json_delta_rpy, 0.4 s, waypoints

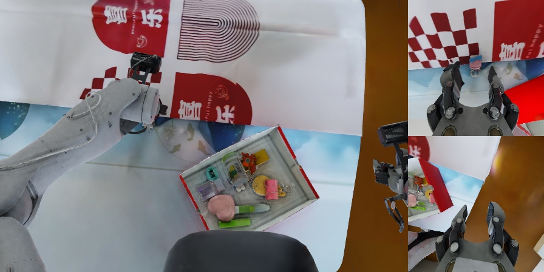R 377 -355 193, 48 15 -87, 29 -96 0, 46. L 489 193 59, 21 -2 -98, -11 -99 0, 57. Camera 189 32 1287, 19 2 -98, 8 -100 0

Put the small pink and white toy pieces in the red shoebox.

{"right": {"position": {"x": 0.2, "y": -0.1, "z": 0.0}}, "left": {"position": {"x": -3.8, "y": 0.3, "z": -40.9}, "rotation": {"roll": 0.1, "pitch": 0.2, "yaw": -0.2}, "grip": 0.46}}
